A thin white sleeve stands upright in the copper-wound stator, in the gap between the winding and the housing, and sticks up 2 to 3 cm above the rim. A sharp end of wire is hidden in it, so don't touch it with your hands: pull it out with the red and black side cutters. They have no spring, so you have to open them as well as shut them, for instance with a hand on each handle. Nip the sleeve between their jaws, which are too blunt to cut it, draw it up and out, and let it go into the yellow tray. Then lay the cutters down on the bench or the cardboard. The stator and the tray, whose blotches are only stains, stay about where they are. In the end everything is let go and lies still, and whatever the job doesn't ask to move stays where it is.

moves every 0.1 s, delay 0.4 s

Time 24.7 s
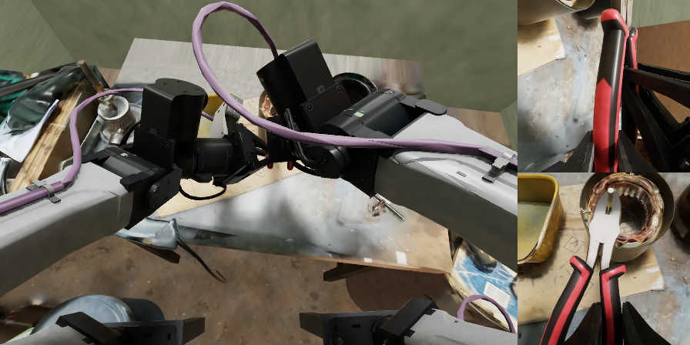C564 R518600319495580560599497513014 L511601309583547531550413499012

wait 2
R489501502498498501490 L491501502498499500490
R478501504497497501490 L481500504497498500490
R464500508496496501490 L468499506496497500490
R453499512495495501490 L458498509495495501490
R452499511495495501490 L457497508495495502490
R453502509494496501490 L457500507494495502490
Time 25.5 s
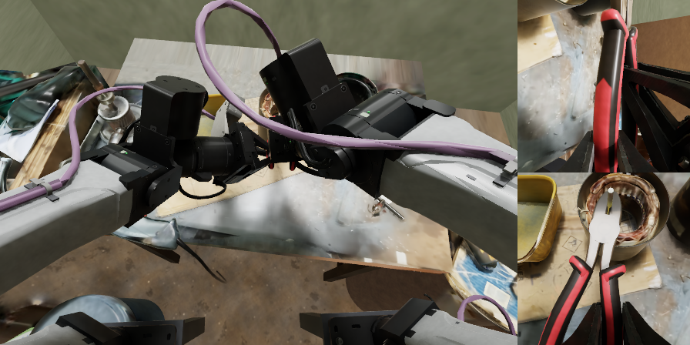C564 R518600318495580560599497512014 L511600308584546529549413498012

R453506508493496500490 L457503505493496502490
R454509506492496500490 L458506504493496502490
R456516506490496499490 L460512504492496502490
R459522505489497499490 L462518504490498501490
R461526505489498499490 L464521503490498501490
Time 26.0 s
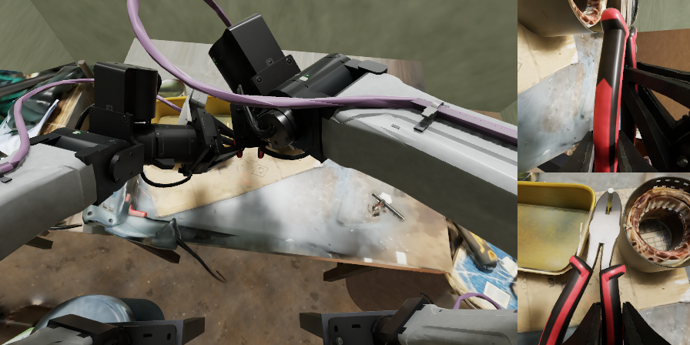C564 R502599323490582556598500518014 L496599313582547531548412505012

R463531503488498499490 L466526502489499501490
R465535502487498498490 L468529500488498501490
R475529500489499498490 L478523498490499501490
R482532497489499498490 L484526496490500501490
R488534495489500498490 L488528495490501501490
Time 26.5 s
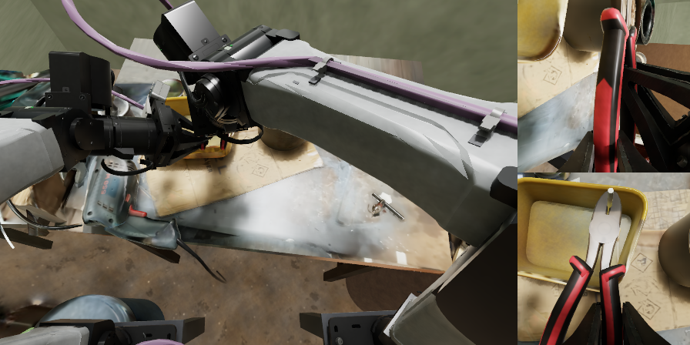C564 R486603328486587548597502524014 L480602317580550532548414516012

R490535497490501498490 L489530496491501500490
R489536496490500498490 L491530496491500501490
R494526496492496499490 L490522495494503500490
R497518498495492501490 L489514496496507499490
R500511499497488502490 L487508497498510498490
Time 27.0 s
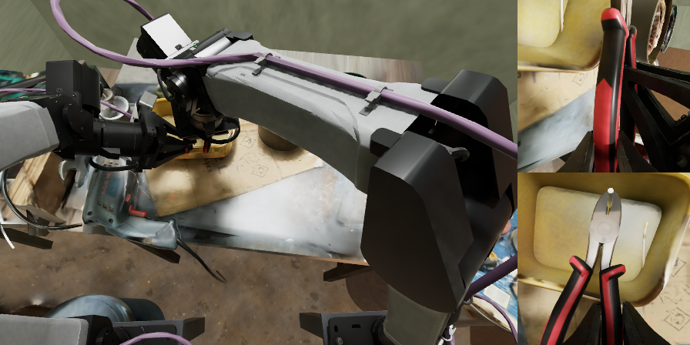C564 R478613330486591538597505524014 L473611319580553527547416526012

R502510497497485502490 L485507494498512498490
R503507490498487500490 L490505488500510498490
R504502485500490498490 L495501484502507499490
R508495477506493497490 L502497476509504499490
R509491474511496496490 L505495473514502500490
